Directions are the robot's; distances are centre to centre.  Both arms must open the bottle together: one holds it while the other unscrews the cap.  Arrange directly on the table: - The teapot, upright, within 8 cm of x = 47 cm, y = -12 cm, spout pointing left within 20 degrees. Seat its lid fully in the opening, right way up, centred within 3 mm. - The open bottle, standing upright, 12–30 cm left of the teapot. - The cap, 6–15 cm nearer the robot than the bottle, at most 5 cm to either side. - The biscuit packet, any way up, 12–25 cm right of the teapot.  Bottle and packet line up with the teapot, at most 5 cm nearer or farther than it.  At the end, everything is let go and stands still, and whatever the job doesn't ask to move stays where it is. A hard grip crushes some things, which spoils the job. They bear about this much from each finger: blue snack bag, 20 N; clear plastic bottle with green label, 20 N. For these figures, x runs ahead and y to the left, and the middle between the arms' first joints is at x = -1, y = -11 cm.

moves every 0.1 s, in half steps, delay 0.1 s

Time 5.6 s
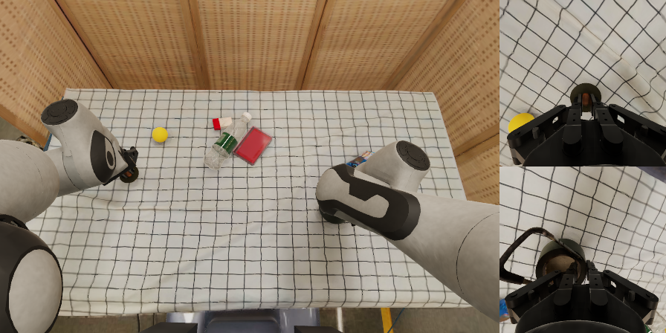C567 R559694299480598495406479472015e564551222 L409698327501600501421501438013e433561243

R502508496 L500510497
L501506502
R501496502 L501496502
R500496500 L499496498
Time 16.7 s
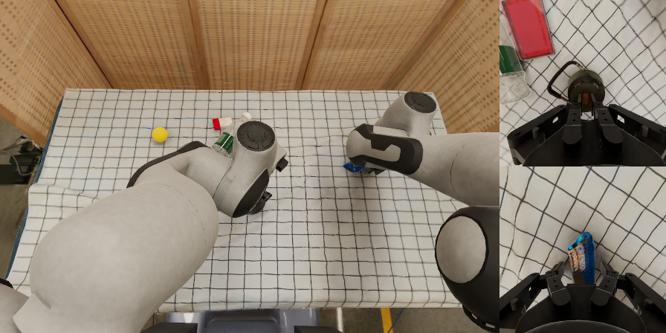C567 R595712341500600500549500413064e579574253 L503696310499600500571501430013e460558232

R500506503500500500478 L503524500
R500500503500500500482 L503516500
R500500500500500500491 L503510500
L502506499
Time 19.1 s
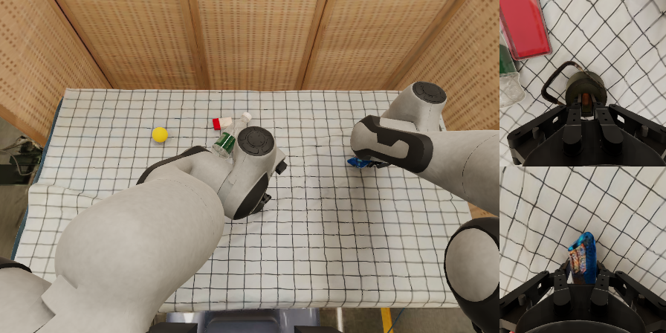C567 R595702342500600500549500413044e578570249 L503699310499600500572501430013e461559234

L502502499499498498516
L502502499500500500516
L502498499500500500508
R475496483 L501472504
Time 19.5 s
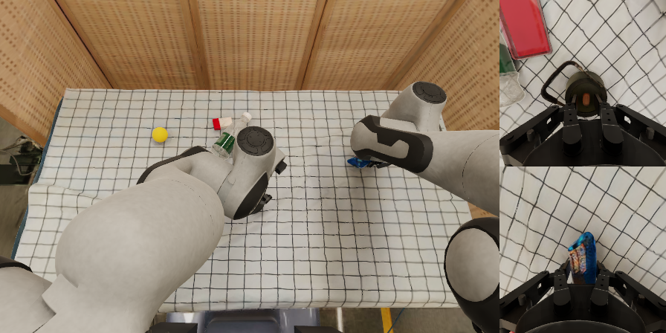C567 R595702342500600500549500413044e577569248 L503699310499600500572501430029e460559233

R451492469 L497446510
R438492458 L490430524495498504500
R447494464 L484438536492494506500
R468498473 L487460537492494506500
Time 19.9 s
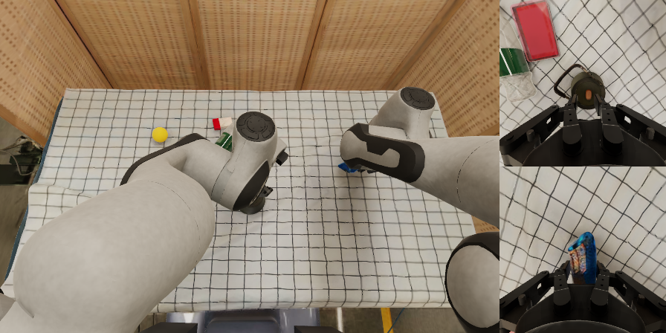C567 R584701335500600500549500413044e574565245 L502687315497600497574500432030e458557231

R462500471 L488474538492494506540
R450498465 L486478542490494507540
R437500457 L480480561489492508540
R441500459 L480484564489492508540
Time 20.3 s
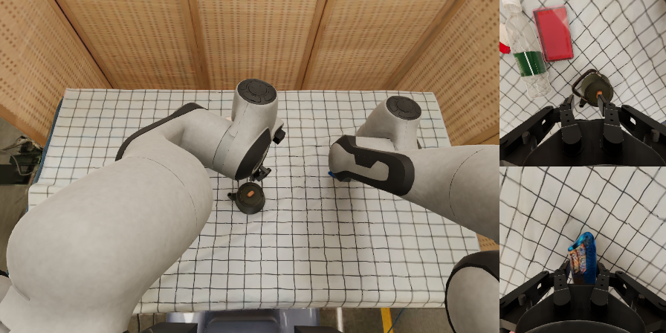C567 R574701329500600500549500413044e570562241 L498682324493599491577500436051e459560236

R446502460 L482492560489492508534
R445504461 L482496560489492508525
R442508458 L481500563489492508516
R442512461 L481504563487492507507
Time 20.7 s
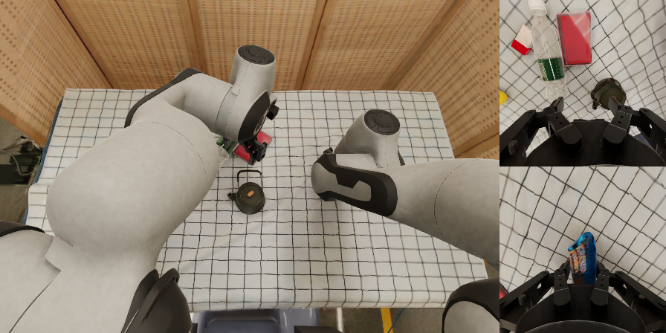C567 R561702320500600500549500413044e566559237 L493681338487598482581500442085e462569247

R447520461 L482510560487492507500
R450524465 L482512560489492505500
R460526472 L483516554490492507500
R473526483 L487518547491494504500
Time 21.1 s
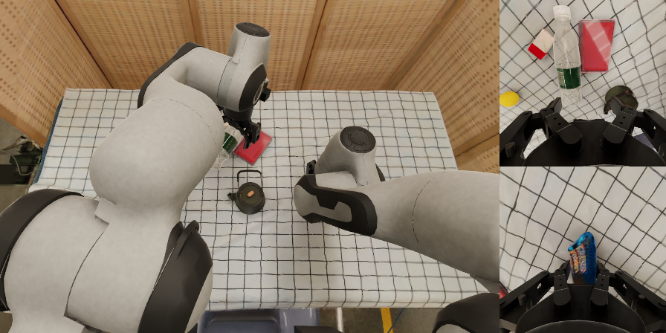C567 R552706313500600500549500413044e563559237 L489684349484596476584500446085e464579257

R490518493 L494512529492496503500
R496518495 L496512522494496502500
R496514495 L495510516
R495516496 L495514516497498502500
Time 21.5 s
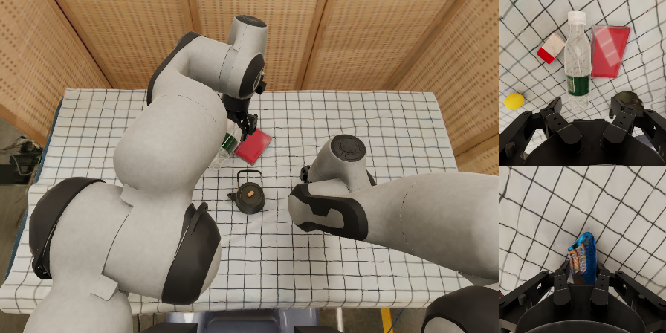C567 R550709312500600500549500413044e562560238 L487687354482594471586501448085e465588263

R497514500 L494516512
R500510500 L497512507
R500510500 L499510506
R498508501 L498508504
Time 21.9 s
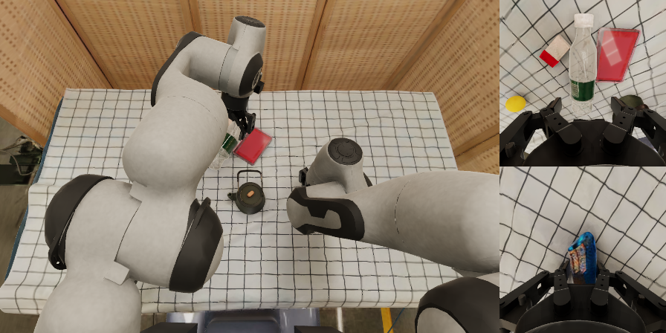C567 R549711311500600500549500413044e562561240 L485690356481594470586501449085e465593265

R501506502 L500510503
L500512500
L500512500
L502506499
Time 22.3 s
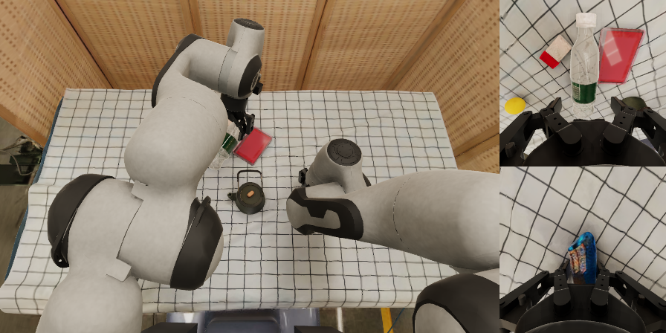C567 R549712311500600500549500413044e562561240 L485693356481594470586501449085e465594266

hold
hold
hold
hold
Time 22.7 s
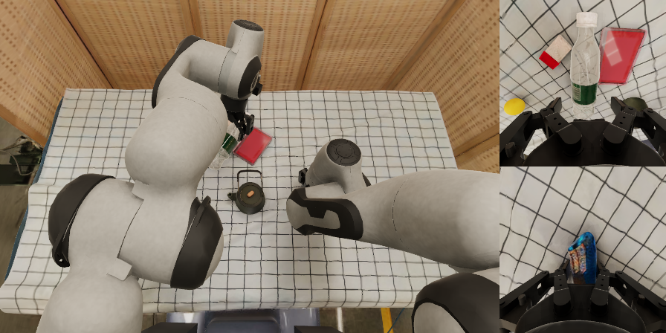C567 R549712312500600500549500413044e562561240 L485693356481594471586501449085e465594266

hold
hold
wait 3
R500498500500500500522 L496528501500502500500
R500498500500500500522 L493556500500504500500
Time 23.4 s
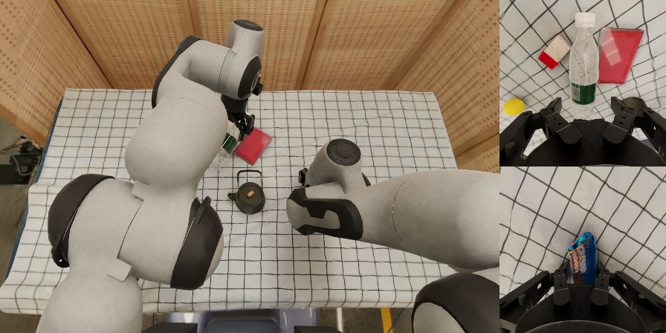C567 R549712312500600500549500413052e562561240 L485695356481594470585501448085e465595266

R500496500500500500518 L489572495
R499494498500500500510 L490564490500504500500
R499470498 L492536489
R499448498 L494524492
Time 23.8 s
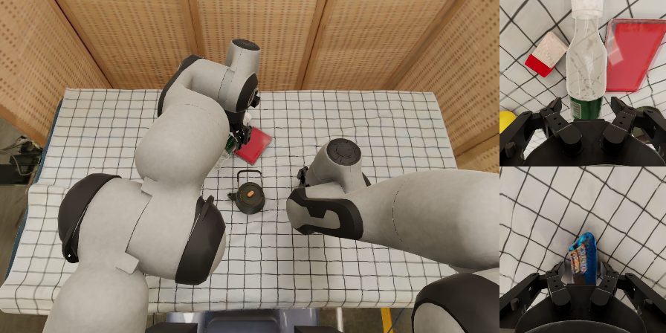C567 R549709312500600501549500413066e562559237 L483707354481594471584500446085e466597267

R496428495 L498512497500500500478
R495426494 L499506498500500500478
R495452494 L500502500500500500481
R495450496 L500502500500500500491
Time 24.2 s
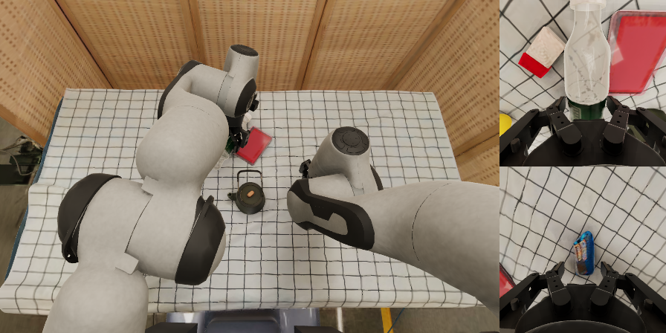C567 R549697312501600501549500413066e561554229 L482708353481594471584500446063e466597267

R492442496
R492446496
R489442495
R488446497
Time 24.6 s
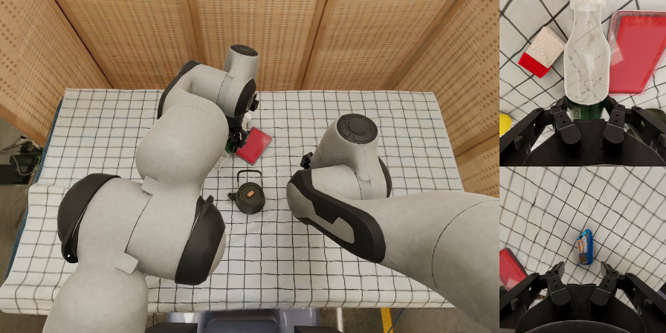C567 R547686312501600501549500413066e560551219 L482708353481594471584500446063e466597267

R489450498
R486448495 L501490502
R488462494 L501482502
R488458497 L500478500
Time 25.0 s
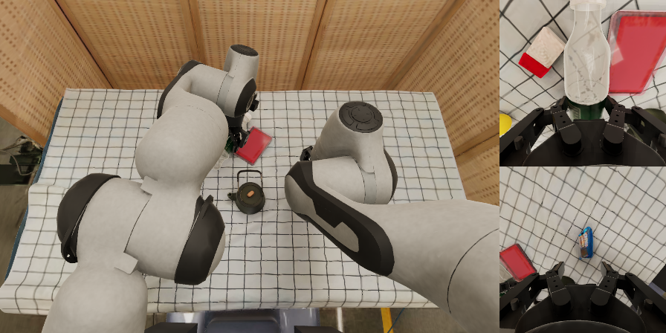C567 R545676312500600501549500413066e560549214 L483706354481594471584500446063e465596267

R492472496 L499470498
R496494495 L499470498
R500506497 L499470498
L499476498
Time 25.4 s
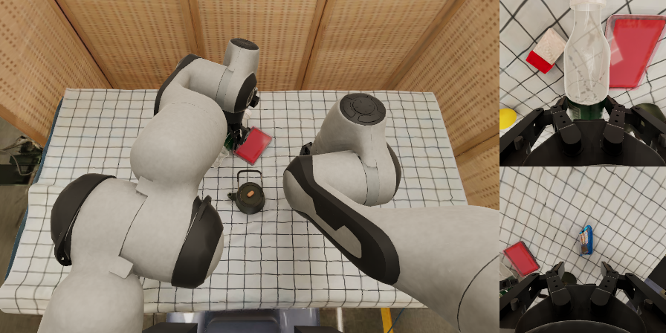C567 R544674312500600500549500413066e560549212 L483702354481594471584500446063e465594266

L499482498
L499482498
L499480498
L499478498
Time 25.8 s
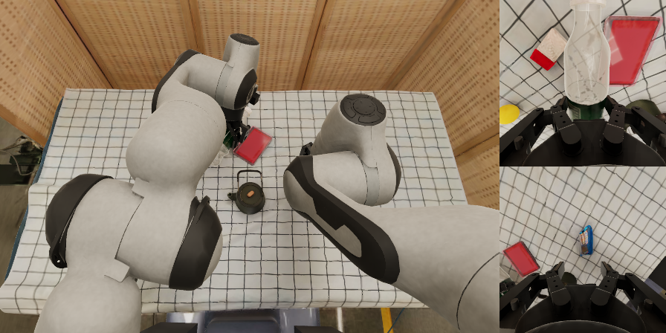C567 R544674312500600500549500413066e560549212 L483699354481594471584500446063e465593265

L499484498
L499490498
L499496498
L499496498
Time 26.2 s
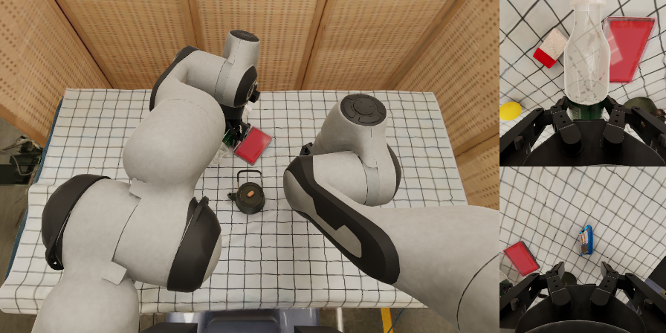C567 R544674312500600500549500413066e560549212 L483697354481594471584500446063e464591265

L500496500
L500494500
L500494500
L500494500
L500496500
L500496500
L500496500
L499496498
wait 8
L496484495508506487500
L492468489516512474500
L482458476523514466500
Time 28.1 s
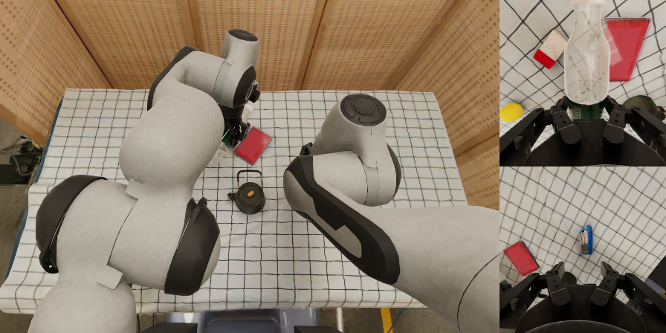C567 R544674312500600500549500413066e560549212 L483694353488596477582497442063e462585261

L477466468521514468500
L483480466519514469500
L485484466519514469500
R482476498500496500486 L485482472517512473500
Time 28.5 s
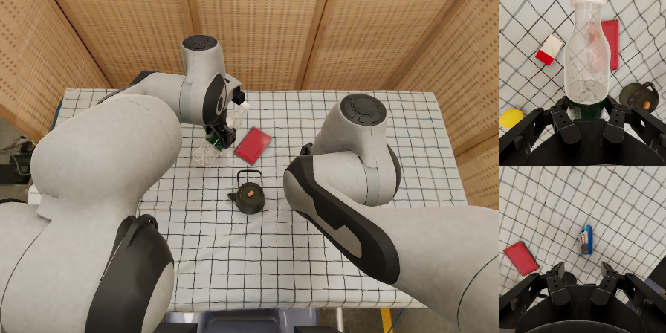C567 R544674312500600500549500413066e559548211 L478687347508599491573488433063e453569251

R463452500500494500486 L486486473515510477500
R450434499500494500490 L490492480512510479500
R470458499 L496496488508506487500
R470472499497496500500 L490492483510508483500
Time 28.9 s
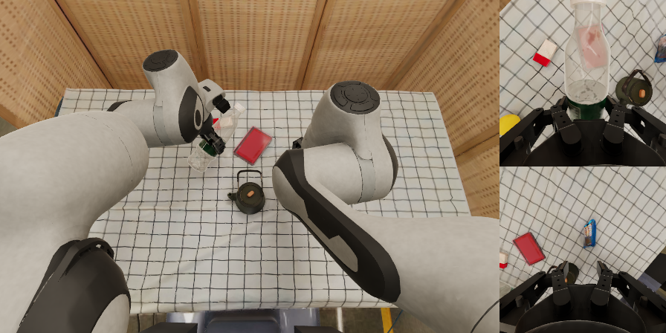C567 R536663311500600500552500415052e558548207 L474685342521598498567484427063e447562243

R458472500498494501500 L489488478515512477500
R452466502 L485490476514508478500
R454468501500498500500 L477494472515508479500
R456474500499496498500 L490490475517514473500
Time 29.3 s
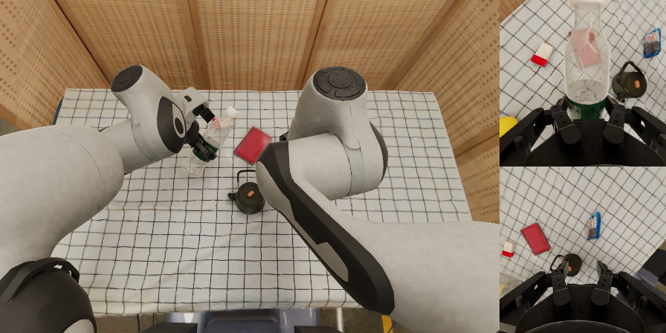C567 R529658311500600500555500417052e557548205 L472683338534594505559483421063e442558238

R437470501499494498500 L479492464521514468500
R434468501499494498500 L469492461519514469500
R440476502502494499500 L480492465521514468500
R441478503 L483494466521514468500
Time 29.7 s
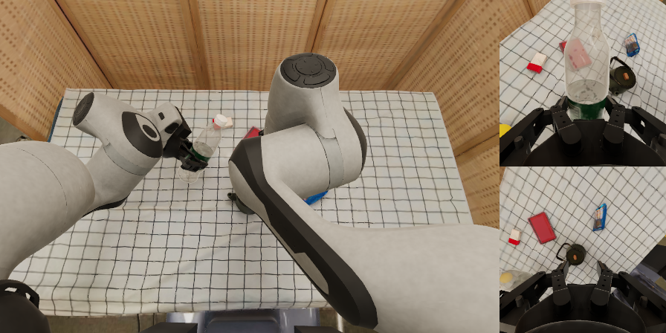C567 R516651311500600500559500420052e556548206 L467682330555583512546483413063e437555233

R434480501500496500500 L477498465521514468500
R435480502499494498500 L477498465519516469500
R435484505499494498500 L478500466519514469500
R435486502499494498500 L475504466519514469500
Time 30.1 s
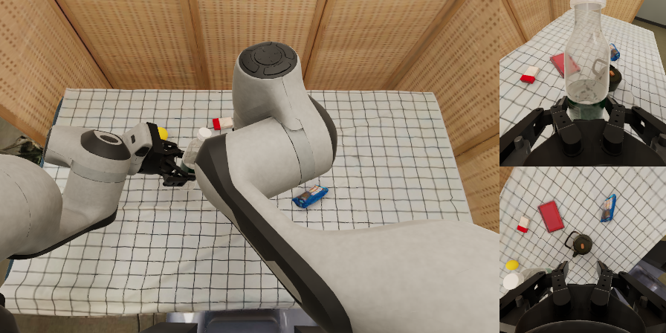C567 R502647311500600500563500422052e554548208 L462681323573566516532487406063e432555233

R432488502500494500500 L475510466521514468500
R434488504502496499500 L475512469521514468500
R434492504500496497500 L477518472521514470500
R431494503499494498500 L480522475521516470500
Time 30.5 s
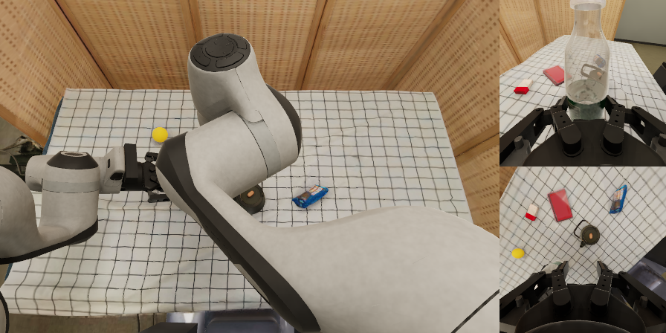C567 R488644310500600500566500425052e551550213 L457684315587546516520495402063e424559238

R432494505500494500500 L483526480514512478500
R433496506502496499500 L481532484507506485500
R432500502500496497500 L490526493504502495500
R430502502499494498500 L498520497
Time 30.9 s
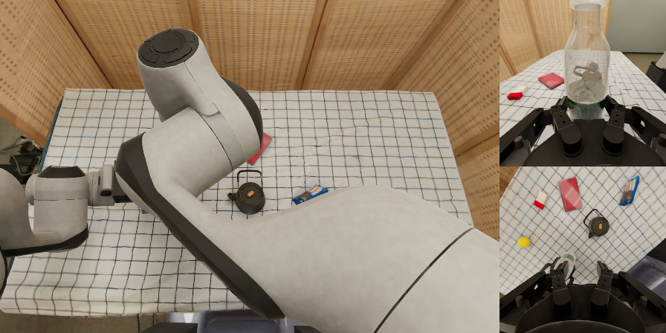C567 R471644310500600500570500429052e547553221 L454690310593534514515500401063e417565245

R435506505 L498518501
R443506507502496499500 L498516501
R461506504 L500510503
R470506502 L498504504
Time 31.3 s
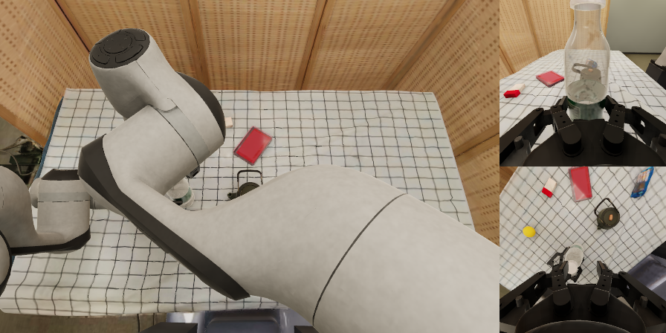C567 R461644310500600500572500431052e544556226 L454693310593534513514500401063e416567246

R475508503 L499500506
R471510504 L498500504
R475510503
R482506503
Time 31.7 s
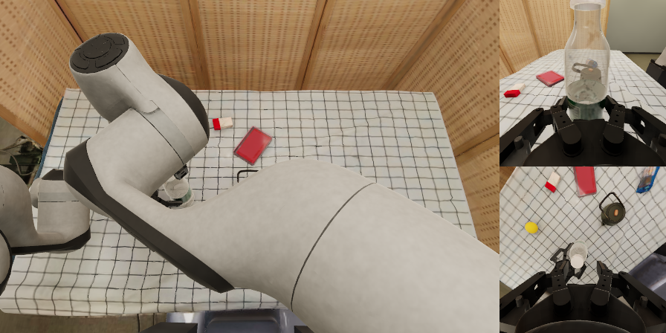C567 R456646310500600500572500430052e542558229 L453693310593534514514500401063e416567246

R485506503
R487506502
R488506504
R488506504
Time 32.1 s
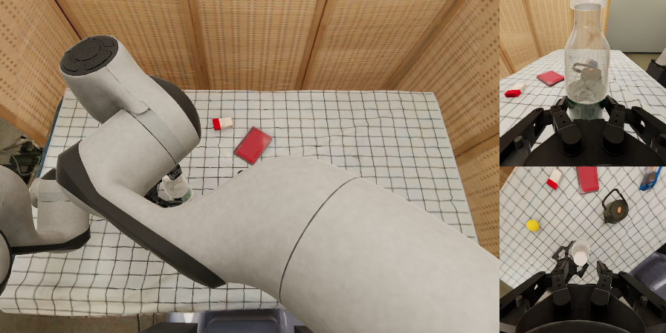C567 R453647310500600500572500430052e540559231 L453693311593534514514500401063e416567246

R487508502
R491506501
R498502504
R501500504
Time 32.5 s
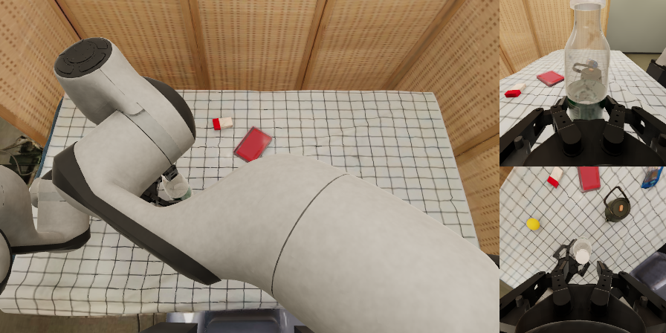C567 R452647310500600500572500430052e540559231 L453693311593534514514500401063e416567247

R502502503
R501504502
R501504502
hold
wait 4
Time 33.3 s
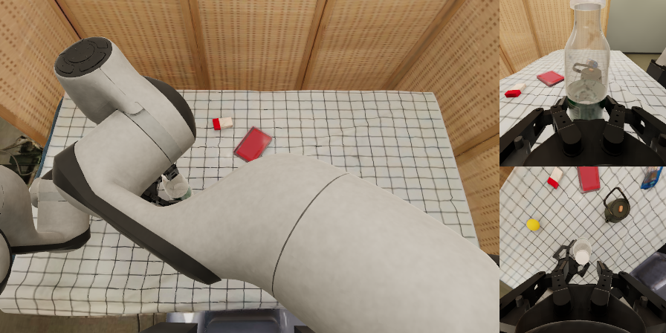C567 R452648311500600500572500430052e539560232 L453693311593534514514500401063e416567247

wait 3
R500518503
R501532504
R501538504
R501528502
R500518500
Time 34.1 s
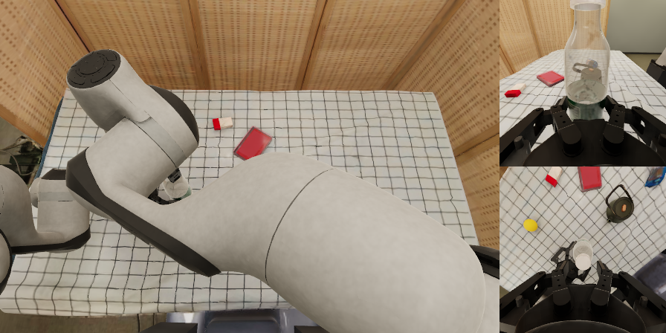C567 R452654311500600500572500430052e539561233 L453693311593534514514500401063e416567247

R500516500
R500516500
R500514500
R500514500
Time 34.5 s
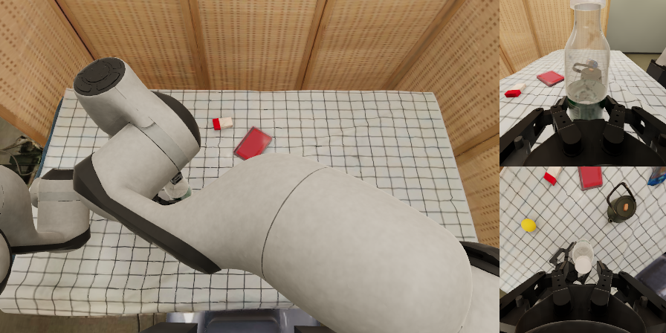C567 R452657311500600500572500430052e539561234 L453693311593534514514500401063e416567247

R500512500
R500506500500500500460
R500502500500500500460
R500500500500500500460
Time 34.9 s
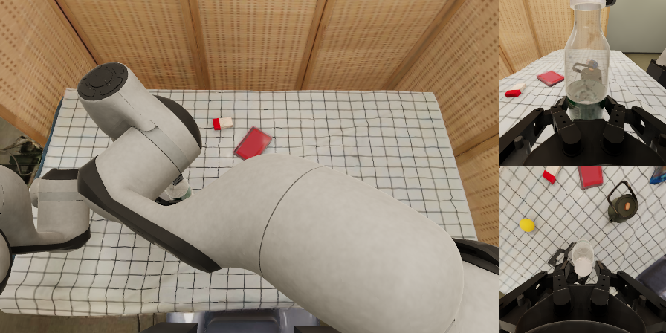C567 R452659311500600500572500430035e538562234 L453693311593534514515500401063e416567247

R500500500500500500461
R500500500500500500469
R500500500500500500470
R500500500500452500470
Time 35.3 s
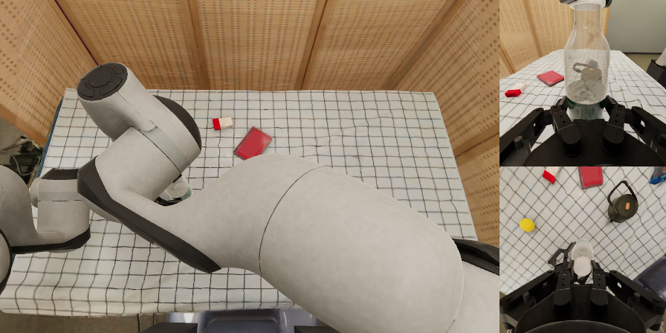C567 R452659311500600500576500435030e539562235 L453693311593534514515500401063e416567247

R500500500500406500490
R503500500498390501490
R503500500498390501490
R503500500499390498490
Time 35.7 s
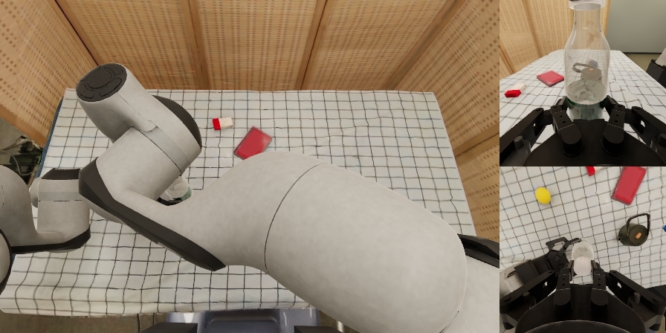C567 R452659311500600501600500508030e540562236 L453693311593534514514500401063e416567247

R503498500499390498490
R503498500497390500490
R501498502498390501490
R503502500498390501490
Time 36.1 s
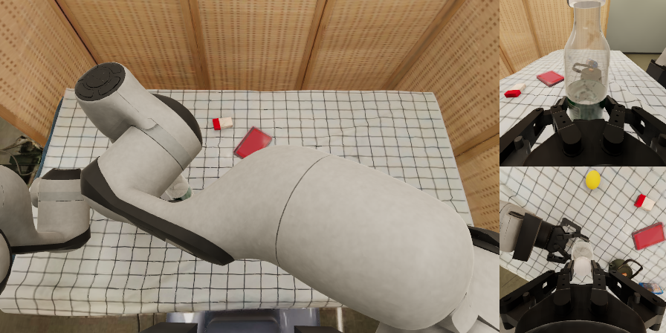C567 R452658311500600501570499572030e542563238 L453693311593534514514500401063e416567247

R503506500500390500490
R506508501497390500490
R506508501499390498490
R506508501499390498490
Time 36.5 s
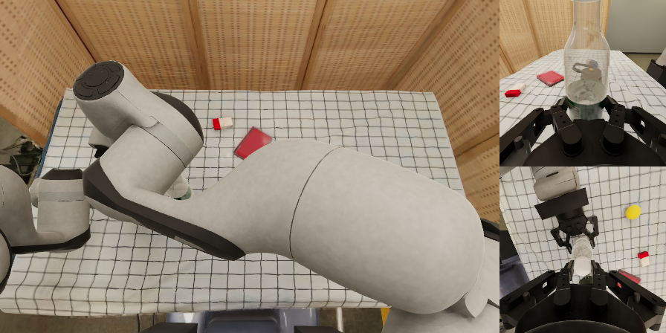C567 R452657311500600501494499600030e545564240 L453693311593534514514500401063e416567247

R506508501499392498490
R506510501497438500490
R506510501497484500490
R506510501
